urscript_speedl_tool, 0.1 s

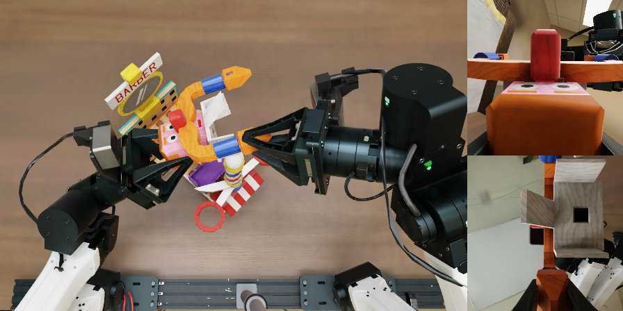R 31 454 157, -91 34 23, 26 91 -32, 19. L -69 534 177, 85 -41 33, 18 -37 -91, 54. Camera 896, 1 96 29, 100 -1 0

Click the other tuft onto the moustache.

speedl(in_tool([-0.012, 0.005, 0.017, -0.02, -0.06, 0.13]), a=5) # right
rq_move(250) # right
speedl(in_tool([-0.001, -0.051, 0.004, 0.18, 0.03, -0.06]), a=5) # left
rq_move(153) # left
